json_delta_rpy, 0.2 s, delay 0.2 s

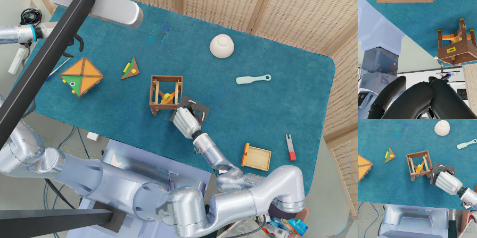R 345 -120 197, 49 1 -87, 13 99 9, 24, tips -21 91 116, -41 110 144, -39 76 93, -50 75 74, -64 75 60. L 396 353 279, -36 -67 -64, 88 -47 -1, 30, tips 11 94 122, 34 116 149, 30 72 85, 43 78 70, 57 75 56. Camera 7 -193 1224, 28 10 -95, 34 -94 0

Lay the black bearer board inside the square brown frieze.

{"right": {"position": {"x": 14.6, "y": 24.6, "z": 5.6}, "rotation": {"roll": -0.5, "pitch": -0.3, "yaw": 4.7}, "grip": 0.00}, "left": {"grip": 0.32}}
